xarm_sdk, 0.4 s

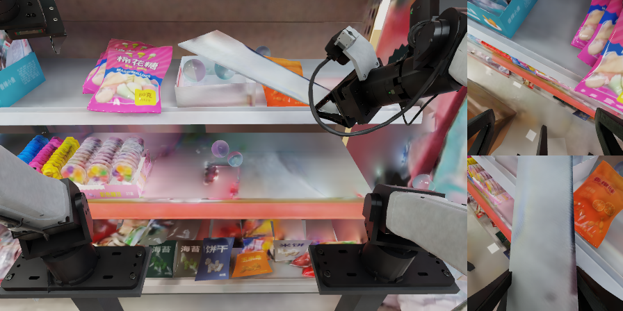R 207 -175 377, 65 51 -56, 71 -68 21, 54. L 215 338 465, 53 30 -79, 50 -87 0, 97. Camera -249 2 598, 80 -2 -60, -1 -100 1
right.set_servo_cartesian([206.5, -174.6, 376.6, 159.6, -53.3, 62.8])
right.set_gripper_position(471)
left.set_servo_cartesian([215.2, 338.1, 464.7, 179.8, -37.8, 29.9])
left.set_gripper_position(844)

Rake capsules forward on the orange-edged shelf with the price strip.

right.set_servo_cartesian([177.9, -132.0, 360.1, 149.7, -50.4, 92.3])
right.set_gripper_position(123)
left.set_servo_cartesian([214.9, 338.2, 464.6, 179.8, -37.8, 29.9])
left.set_gripper_position(848)
